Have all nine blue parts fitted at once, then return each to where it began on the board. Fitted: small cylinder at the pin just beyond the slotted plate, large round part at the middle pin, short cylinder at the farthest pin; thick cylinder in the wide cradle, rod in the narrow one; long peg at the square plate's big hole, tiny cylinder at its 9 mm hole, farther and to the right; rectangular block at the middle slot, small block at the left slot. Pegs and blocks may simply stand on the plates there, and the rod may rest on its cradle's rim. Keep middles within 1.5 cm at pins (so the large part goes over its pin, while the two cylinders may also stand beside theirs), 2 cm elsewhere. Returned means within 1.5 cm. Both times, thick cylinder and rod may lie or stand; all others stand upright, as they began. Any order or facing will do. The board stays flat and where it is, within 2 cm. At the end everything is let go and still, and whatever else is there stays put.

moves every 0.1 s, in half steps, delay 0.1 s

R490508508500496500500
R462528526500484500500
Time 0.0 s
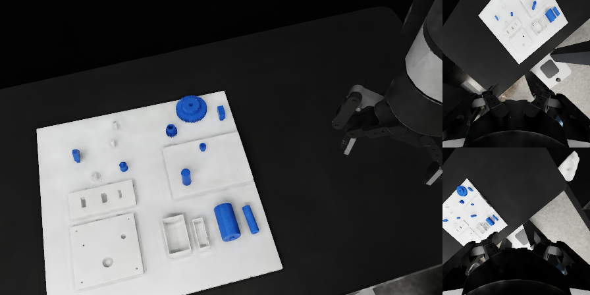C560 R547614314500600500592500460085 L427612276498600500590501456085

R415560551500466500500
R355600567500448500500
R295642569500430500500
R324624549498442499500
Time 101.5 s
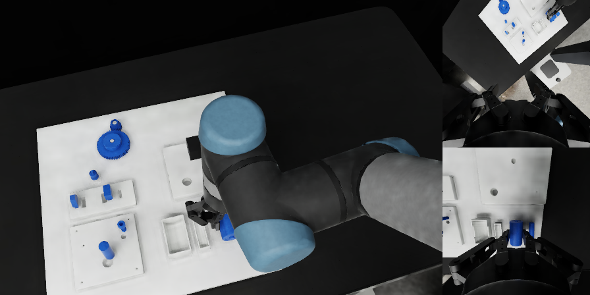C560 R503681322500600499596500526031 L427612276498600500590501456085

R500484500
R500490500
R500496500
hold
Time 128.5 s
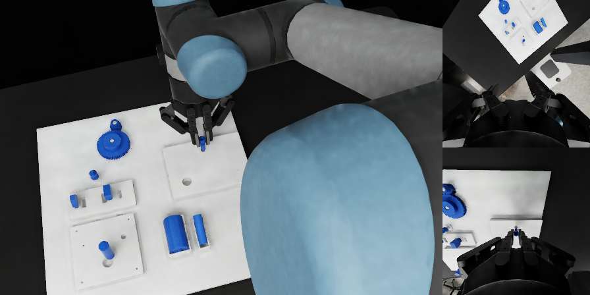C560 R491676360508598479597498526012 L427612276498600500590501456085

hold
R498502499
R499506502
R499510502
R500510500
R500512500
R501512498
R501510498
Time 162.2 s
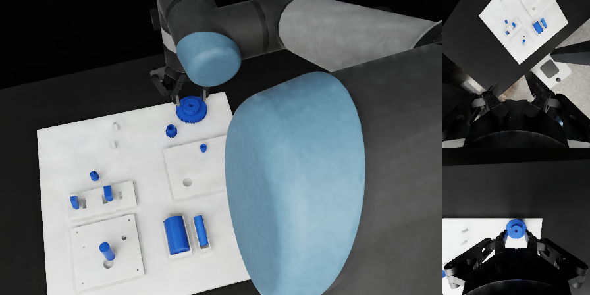C560 R484677384500600500597500526042 L427612276498600500590501456085

R332484363
R289474308
R341478348
R329476320
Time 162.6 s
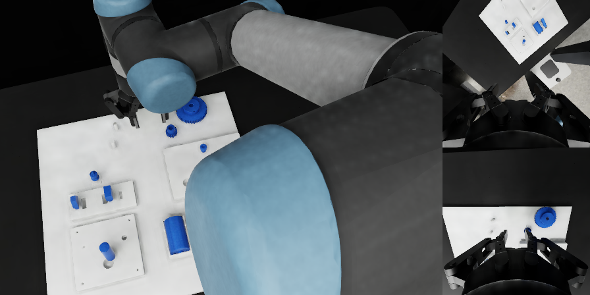C560 R463676368500600500597500525042 L427612276498600500590501456085

R355478337
R394482372
R432486414
R464490448
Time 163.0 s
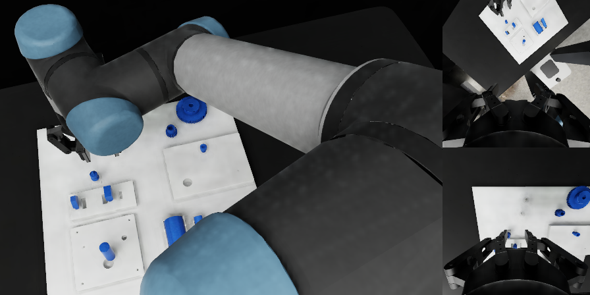C560 R445674349500600500597500525042 L427612276498600500590501456085

R482494472
R492496483
R496496489
R499496493
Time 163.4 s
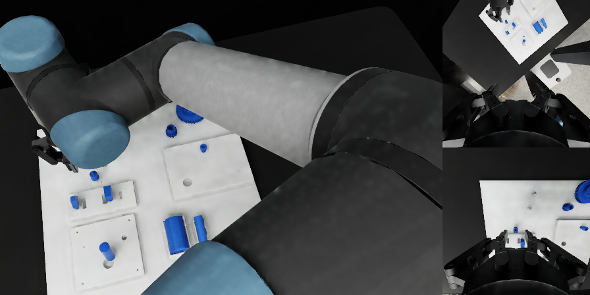C560 R442673345500600500597500525042 L427612276498600500590501456085

R502496496
hold
hold
hold
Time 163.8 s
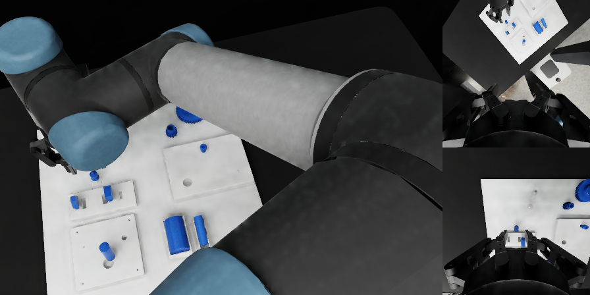C560 R442673344500600500597500526042 L427612276498600500590501456085

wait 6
R499520502
R500552500
R501570498
R502564496
R502548496
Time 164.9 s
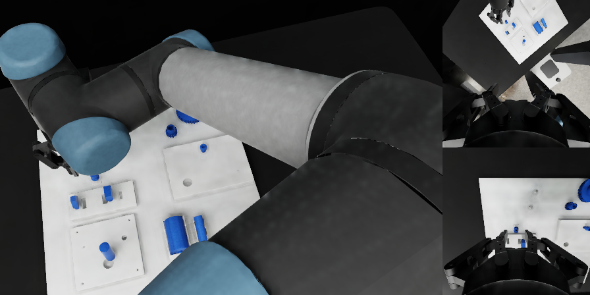C560 R442676344499600500597500526042 L427612276498600500590501456085

R502532496
R502520496
R501512498
R499506497
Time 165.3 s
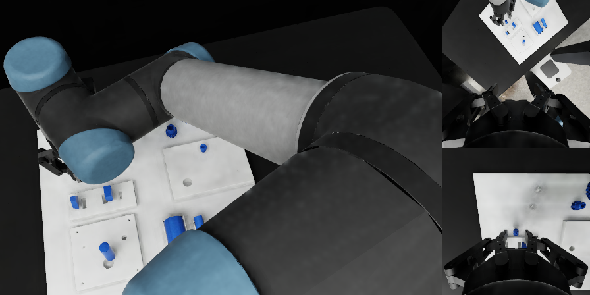C560 R442681344499600500597500526042 L427612276498600500590501456085

hold
hold
R498496499
R498494499
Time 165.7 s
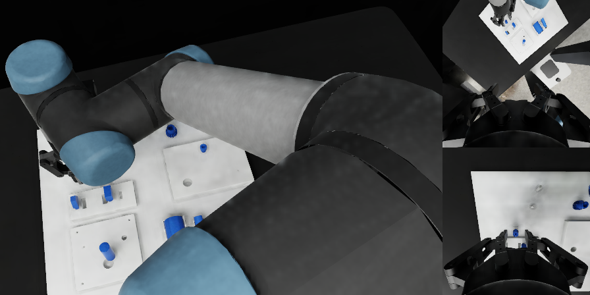C560 R442682344500600500597500526042 L427612276498600500590501456085

R498494499
R497494501
R497494501
R497496501
R499496502
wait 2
R500498500500500500460
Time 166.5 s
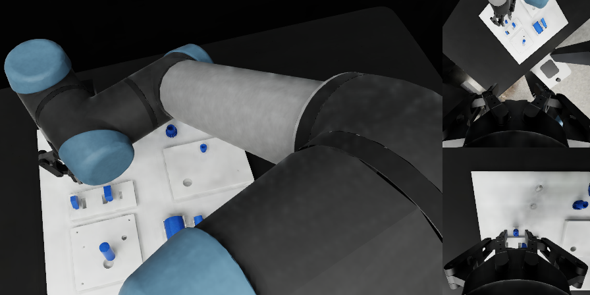C560 R442682344500600500597500526042 L427612276498600500590501456085

R500498500500500500460
R500498500500500500460
hold
R500500500500500500466
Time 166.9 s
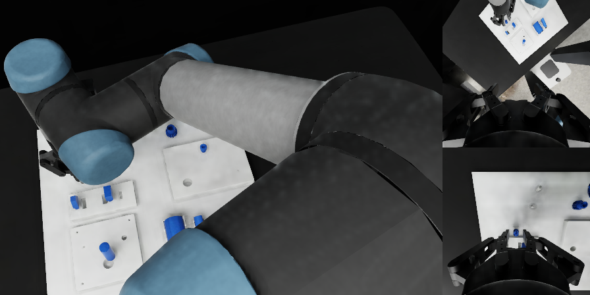C560 R442682344500600500597500526027 L427612276498600500590501456085

R500500500500500500481
R500500500500500500488
R500500500500500500488
R500500500500500500488
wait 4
R500488500
R500476500
R500466500
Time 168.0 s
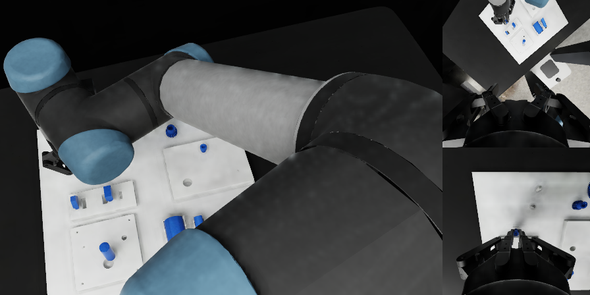C560 R442681344500600500597500526012 L427612276498600500590501456085

R500458500
R500454500
R500456500
R500468500
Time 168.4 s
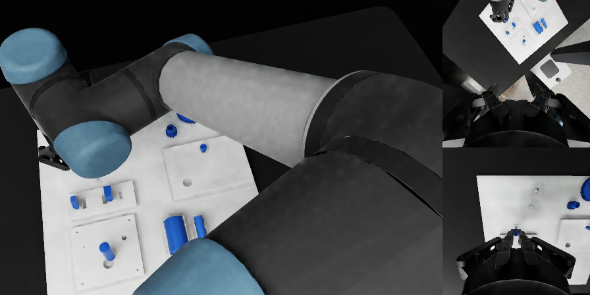C560 R442677344500600500597500526012 L427612276498600500590501456085

R500478500
R500488500
R500494500
hold
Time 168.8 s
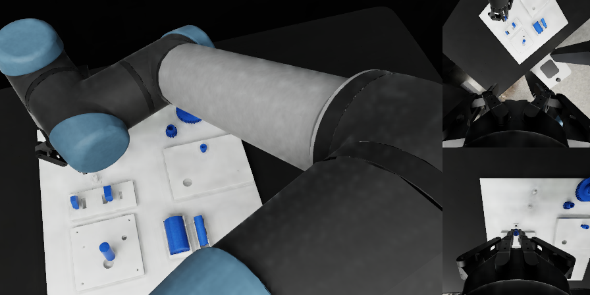C560 R442673344500600500597500526012 L427612276498600500590501456085

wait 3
R525522513
R571562537
R596580549
R586574542
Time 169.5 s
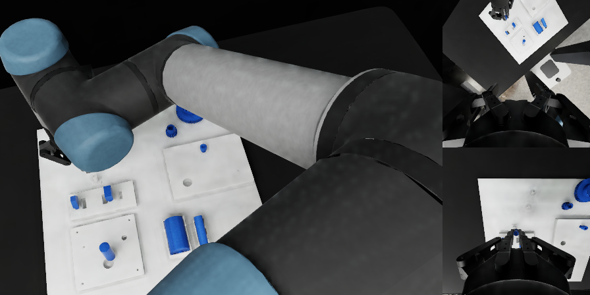C560 R445675346500600500597500526012 L427612276498600500590501456085

R565558530
R539538516
R523526506
R513516501
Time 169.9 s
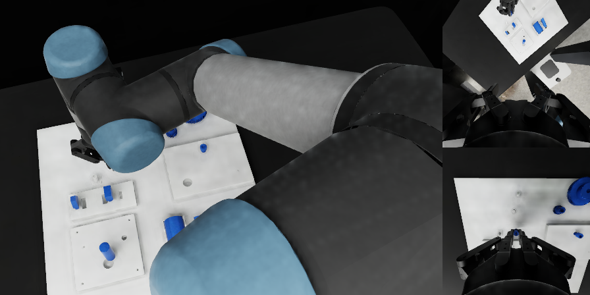C560 R453682350499600501597500526012 L427612276498600500590501456085

R503508499
R497502497
R495498497
R493494497
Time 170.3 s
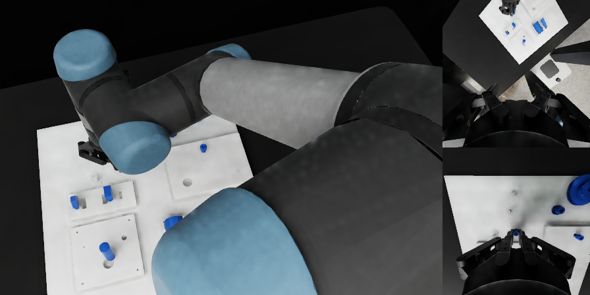C560 R455684350500600500597500526012 L427612276498600500590501456085

R493494497
R492494498
R494494499
R496496500
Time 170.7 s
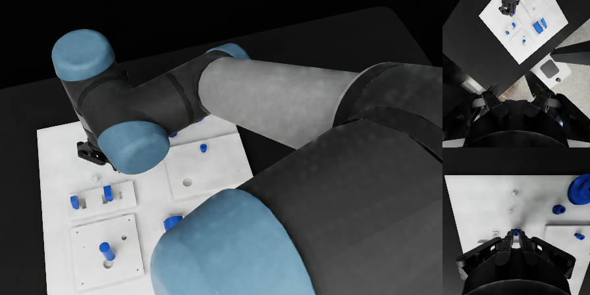C560 R455684350500600500597500525012 L427612276498600500590501456085

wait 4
R502504501
R502506501
R502508501
R503510499
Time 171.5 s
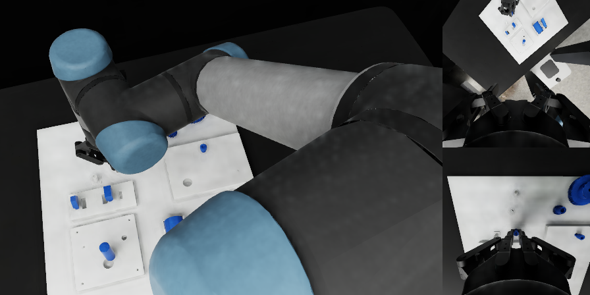C560 R454683350500600500597500526012 L427612276498600500590501456085

R503510499
R503510499
R503508499498500499514
R503508499498500499514
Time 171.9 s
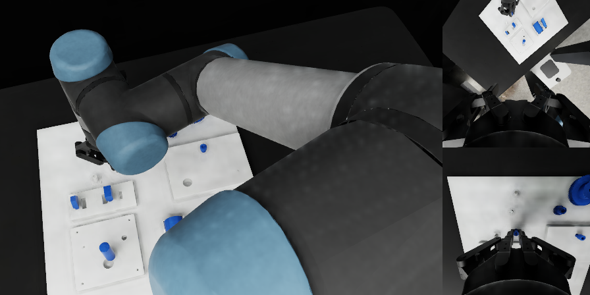C560 R454684350500600500597500526012 L427612276498600500590501456085

R503506499498500499514
R503504499498500499514
R503502499500500500512
hold
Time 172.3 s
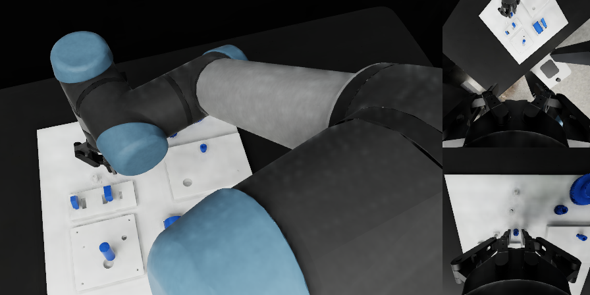C560 R454685350500600500597500526026 L427612276498600500590501456085

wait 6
R499484502
R499472502
R499462502
R499454502
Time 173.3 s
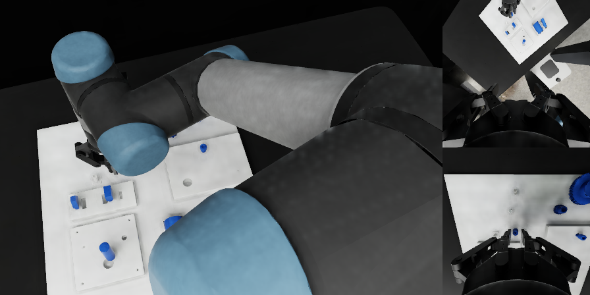C560 R455684350500600500597500526026 L427612276498600500590501456085

R499448502
R499446502
R499446502
R499450502
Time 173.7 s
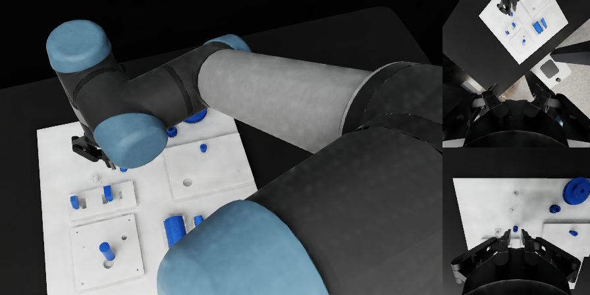C560 R455679350500600500597500526026 L427612276498600500590501456085

R499462502
R499472502
R499482502
R499488502
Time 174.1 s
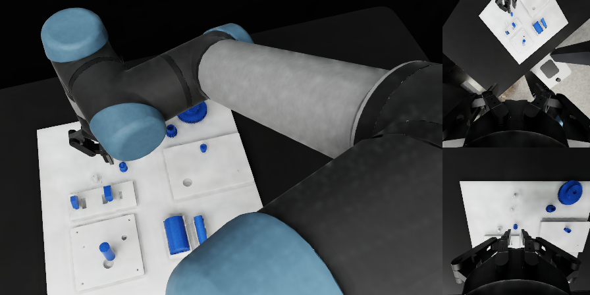C560 R455674350500600500597500525026 L427612276498600500590501456085

R497492501
R497494501
R497494501
R497496501
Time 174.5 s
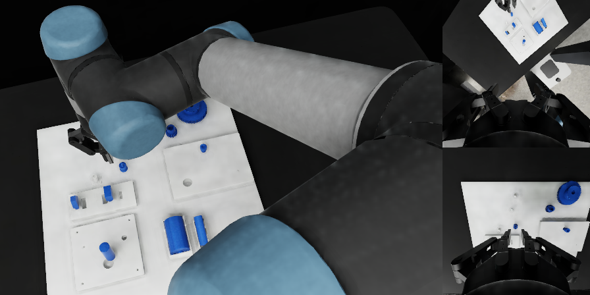C560 R455674350500600500597500525026 L427612276498600500590501456085

hold
hold
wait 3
R459508464
R387518391
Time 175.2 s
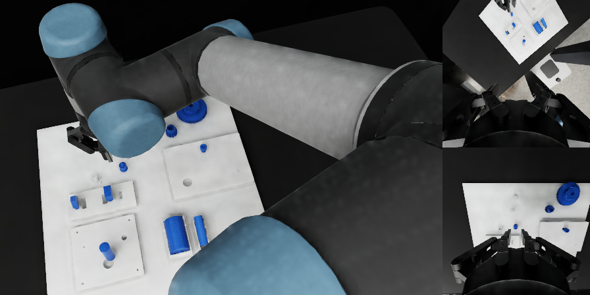C560 R454673350500600500597500525026 L427612276498600500590501456085

R353524351500502500500
R371524368
R408520403
R449514444
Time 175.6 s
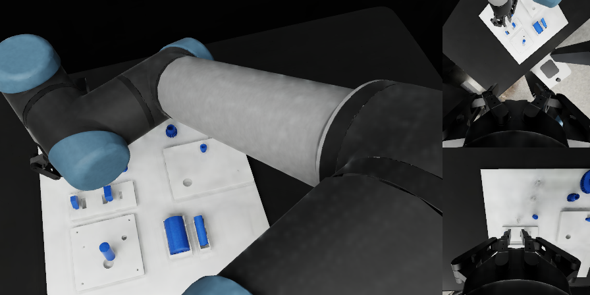C560 R440674337499600500597500525026 L427612276498600500590501456085

R474512470
R490508489
R502506501
R507504508
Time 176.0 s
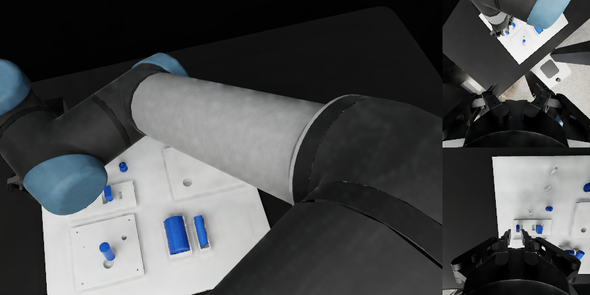C560 R435676330500600500597500525026 L427612276498600500590501456085

R510500511
R510500511
R510498511
R507498508
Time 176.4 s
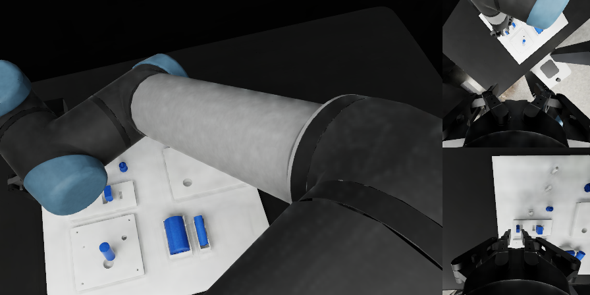C560 R435676331500600500597500525026 L427612276498600500590501456085

R505498504
hold
hold
hold
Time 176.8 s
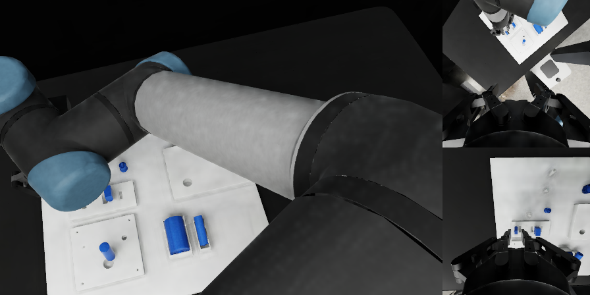C560 R436676332500600500597500525026 L427612276498600500590501456085

R499498497
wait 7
R499514497
R499536497
R501550498
R501546498
R501538498
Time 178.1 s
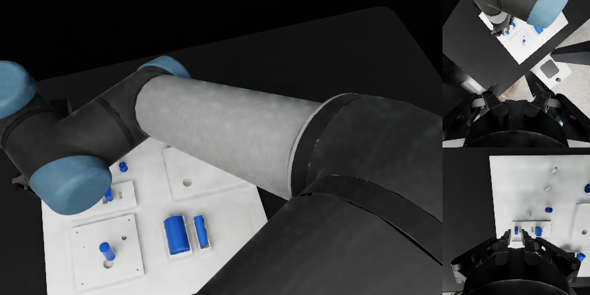C560 R436678331499600500597500525026 L427612276498600500590501456085

R501526498
R500518500
R500514500
R500512500
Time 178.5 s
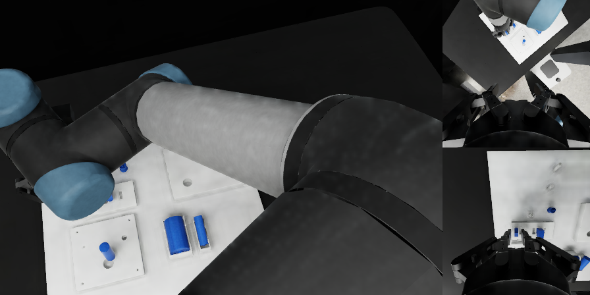C560 R436681331499600500597501525026 L427612276498600500590501456085

R500510500
R500506500
hold
hold
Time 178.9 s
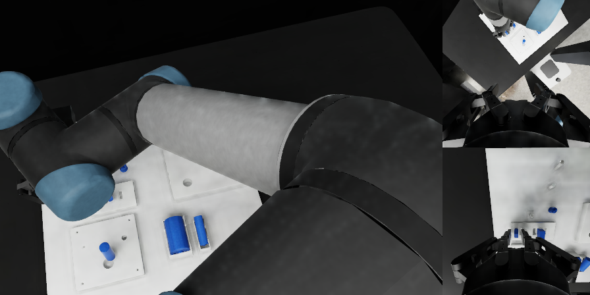C560 R436682331500600500597500525026 L427612276498600500590501456085

hold
hold
hold
R500498500500500500475
R500498500500500500475
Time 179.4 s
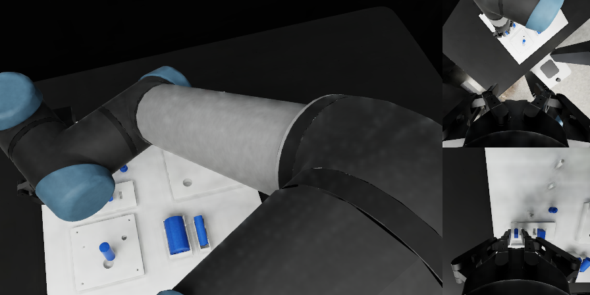C560 R436682331500600500597500525026 L427612276498600500590501456085

R500498500500500500475
hold
R500498500500500500482
R500498500500500500491
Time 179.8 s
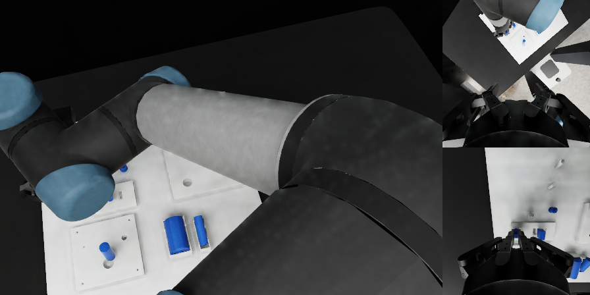C560 R436682331500600500597500525009 L427612276498600500590501456085

R500498500500500500491
R500498500500500500491
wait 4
R499488502
R499476502
R500478500
R500482500
R500488500
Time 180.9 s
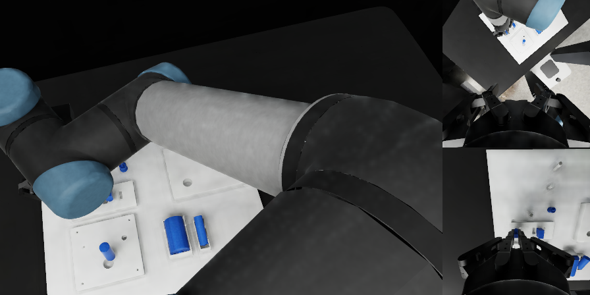C560 R436680331500600500597500525009 L427612276498600500590501456085

R500494500
hold
hold
hold
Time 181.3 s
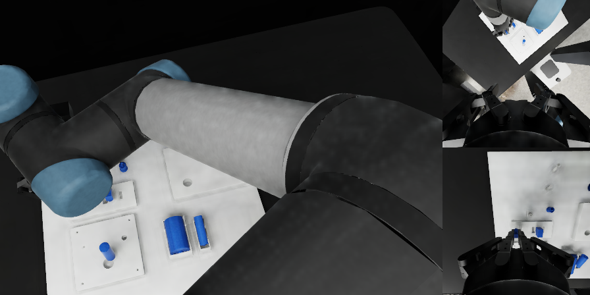C560 R436679331500600500597500525009 L427612276498600500590501456085

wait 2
R495502531500504500491
R482504597500508500491
R474508662500512500491
R477514679500514500491
R484514645498512499491
R495514597498508499491
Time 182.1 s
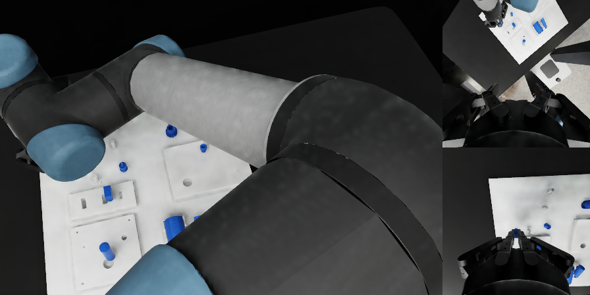C560 R432679346499600500598501521009 L427612276498600500590501456085

R499514555
R503512528
R503512512
R504512506
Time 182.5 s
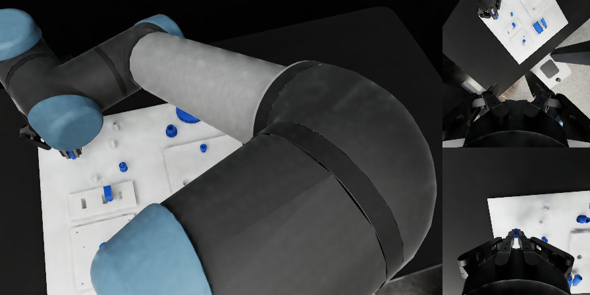C560 R431679355499600500598501518009 L427612276498600500590501456085

R505512504
R504510502
R503506499
hold
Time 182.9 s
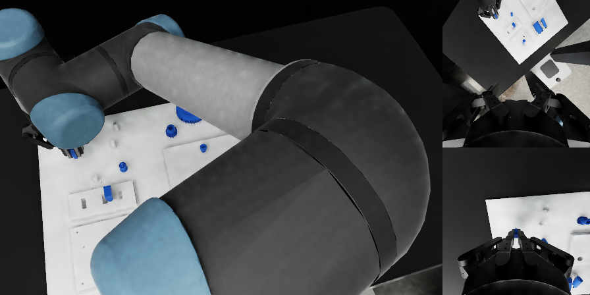C560 R432680355500600500598500518009 L427612276498600500590501456085

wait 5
R498496499
R498496499
R498504499
R497512501
R498520499
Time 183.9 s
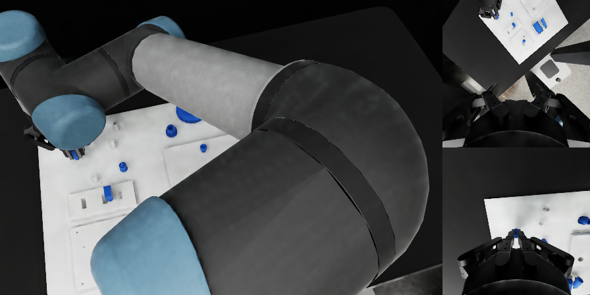C560 R432681355500600499598500518009 L427612276498600500590501456085

R498524499
R498524499
R499522497
R499516497
